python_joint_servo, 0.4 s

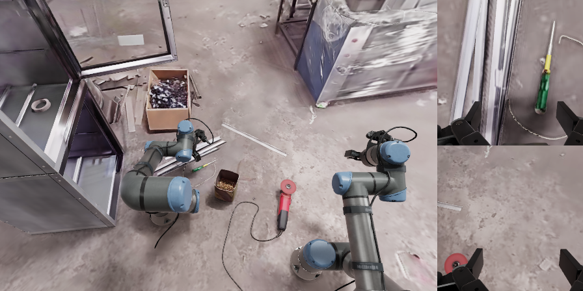R joints -72 -54 -112 -76 81 16, 379 -443 424, 48 -1 -88, -1 -100 1, 88. L joints -72 -70 -143 -50 88 50, 341 349 103, 12 1 -99, -54 -84 -7, 88. Camera -365 -62 1357, 54 19 -82, 33 -94 0
right.servo_j([-1.256, -0.946, -1.953, -1.328, 1.415, 0.272])
right.gripper.move(0.088)
left.servo_j([-1.264, -1.229, -2.499, -0.865, 1.544, 0.866])
left.gripper.move(0.088)

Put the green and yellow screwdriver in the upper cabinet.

left.servo_j([-1.319, -1.269, -2.583, -0.796, 1.490, 0.914])
